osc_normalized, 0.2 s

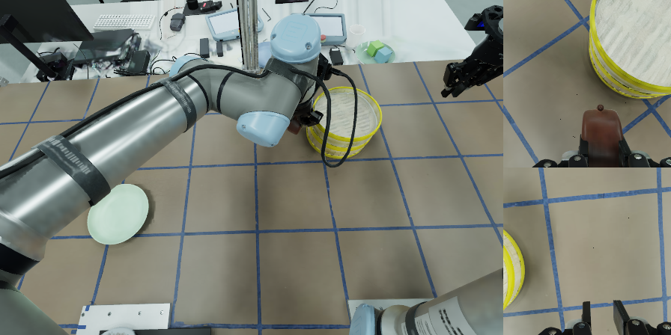R 652 -569 214, -1 -1 -100, -6 -100 1, 26. L 596 -132 188, 22 -17 -96, -58 -82 1, 28. Camera 224 -16 693, 41 3 -91, -2 -100 -5

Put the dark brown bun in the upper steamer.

[0.000, 0.000, 0.000, 0.000, 0.000, 0.000, 0.42, 0.110, -0.328, -0.020, -0.006, -0.017, -0.052, 0.99]
